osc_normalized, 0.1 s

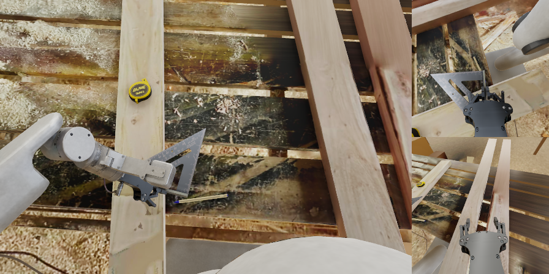R 359 -422 267, 74 33 -59, 39 -92 -3, 71. L 263 178 115, -11 -56 -82, -98 19 0, 5. Camera 124 68 845, 35 2 -94, 6 -100 0

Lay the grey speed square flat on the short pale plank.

[0.000, 0.000, 0.000, 0.000, 0.000, 0.000, -1.00, -0.070, 0.131, -0.007, -0.005, 0.001, -0.062, 1.00]
